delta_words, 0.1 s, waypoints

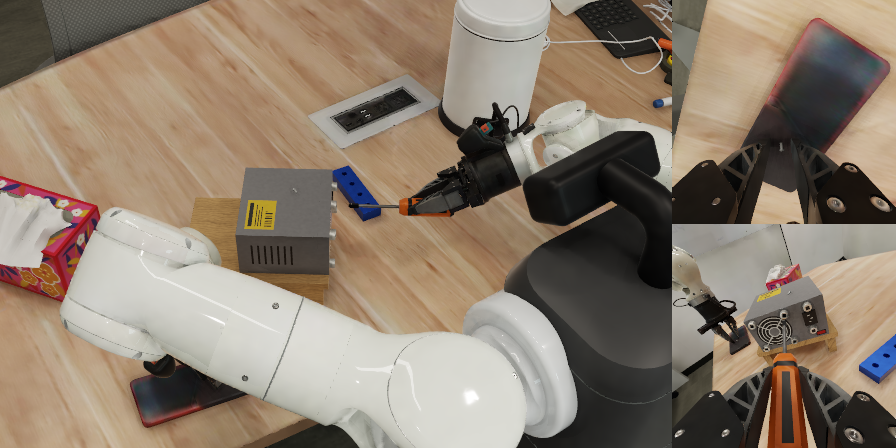R 130 928 939, -90 41 -14, 2 36 93, 24. L -175 1044 701, 5 100 6, -78 0 62, 21. Camera 1072, 0 72 70, 100 -1 0

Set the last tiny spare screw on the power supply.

R left 1 near 1 tipaway 1 close 24 L down 3 away 2 ccw 1 open 1
